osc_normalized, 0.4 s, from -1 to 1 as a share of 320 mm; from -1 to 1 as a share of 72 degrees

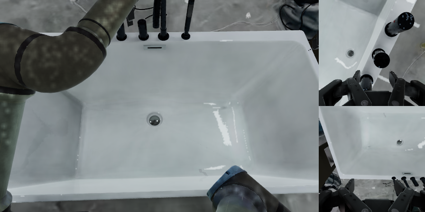R 376 -376 977, 48 -2 -88, 0 100 -2, 88. L 821 113 664, -6 -2 -100, 91 41 -6, 66. Camera 73 7 1309, 45 -3 -89, -3 -100 1

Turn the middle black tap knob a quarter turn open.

[0.000, 0.000, 0.000, 0.000, 0.000, 0.000, -1.00, 0.003, 0.064, -0.016, 0.004, -0.003, -0.080, -0.50]
